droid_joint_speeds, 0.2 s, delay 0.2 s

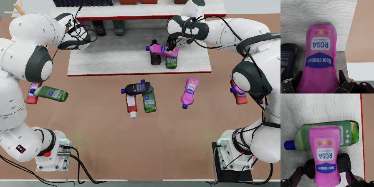R joints 48 29 -22 -103 32 137 108, 591 -165 149, 4 25 -97, -99 17 1, 88. L joints -39 31 27 -105 -143 182 -57, 706 444 157, 72 0 -69, 0 100 0, 75. Camera -94 15 1044, 36 0 -93, 0 -100 0

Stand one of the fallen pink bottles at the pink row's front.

[0.00, 0.00, 0.00, 0.00, 0.00, 0.00, 0.00, 0.00, -0.02, 0.00, 0.02, -0.01, 0.08, 0.00, -0.09, 0.59]
